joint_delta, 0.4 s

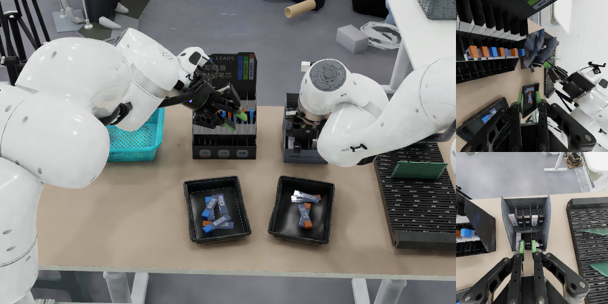R joints 40 11 -15 -120 -39 158 63, 632 -127 123, 58 -2 -81, -3 -100 1, 16. L joints -51 12 32 -113 -66 126 19, 576 58 171, 9 -74 -67, 1 -67 74, 30. Camera -405 53 968, 74 2 -68, 3 -100 0

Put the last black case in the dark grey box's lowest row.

R505529488494465533543484 L500500500500500500500499
